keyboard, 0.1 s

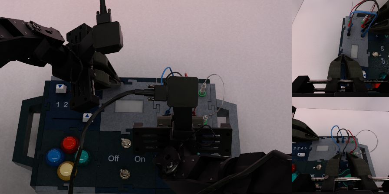R 58 648 273, 5 70 71, 100 -4 -3, 14. L -59 663 352, 59 80 8, 12 2 -99, 0. Camera 757, 0 90 44, 100 0 0

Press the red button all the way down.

R> r1 s1 z6 L> d1
